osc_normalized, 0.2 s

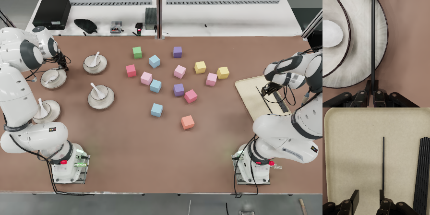R 382 -692 89, -1 3 -100, 26 -97 -3, 37. L 631 692 33, 0 -1 -100, 99 16 0, 5. Camera -242 -7 1119, 45 0 -89, 0 -100 0

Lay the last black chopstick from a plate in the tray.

[0.036, 0.126, 0.075, 0.020, 0.005, -0.005, -0.03, 0.016, 0.005, 0.058, 0.000, 0.000, 0.000, 1.00]
